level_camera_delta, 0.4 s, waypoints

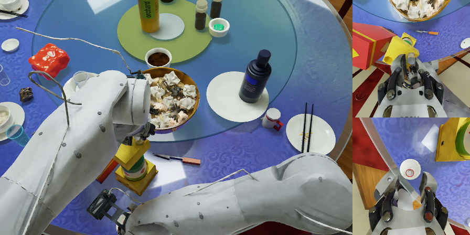R -134 819 157, -36 90 24, 57 1 82, 51. L -96 618 326, 1 97 25, 100 0 -4, 21. Camera 900, 0 85 52, 100 0 0

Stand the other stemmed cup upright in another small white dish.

R546432504500501527502 L504466502502499489479
